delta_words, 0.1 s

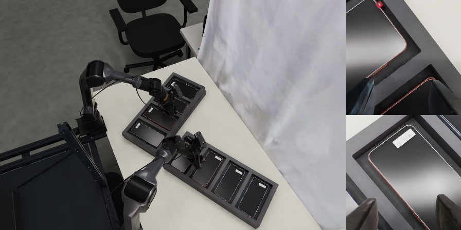R 128 1080 480, 57 81 12, 30 -7 -95, 45. L 2 1089 749, 36 93 12, 31 0 -95, 46. Camera 1200, 0 84 55, 100 0 0

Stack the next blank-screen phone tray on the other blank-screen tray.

R left 27 down 6 away 41 ccw 9 tipleft 2 open 1 L left 18 up 3 away 27 tipaway 1 ccw 8 tipright 1 open 1
